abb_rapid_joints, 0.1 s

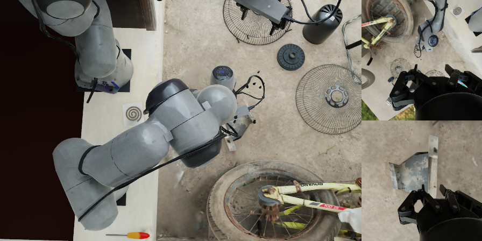R joints 27 51 7 -116 -53 154 -30, 421 68 21, 10 -25 -96, -93 -36 0, 55. L joints 11 -13 0 -124 -16 107 -40, 471 244 513, -1 -27 -96, -82 55 -15, 88. Camera 245 -194 1438, 1 17 -99, 100 1 1
T_ROB_R: MoveAbsJ [27.0,50.7,7.0,-116.3,-52.7,153.6,-30.2], vmax, fine, tool0;
T_ROB_R: g_MoveTo 54.7;
T_ROB_L: MoveAbsJ [11.0,-12.8,0.3,-124.0,-15.7,106.7,-39.6], vmax, fine, tool0;
T_ROB_L: g_MoveTo 88.4;

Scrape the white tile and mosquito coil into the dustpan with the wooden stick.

T_ROB_R: MoveAbsJ [27.0,50.5,7.1,-116.4,-52.7,153.4,-30.2], vmax, fine, tool0;
T_ROB_R: g_MoveTo 50.9;
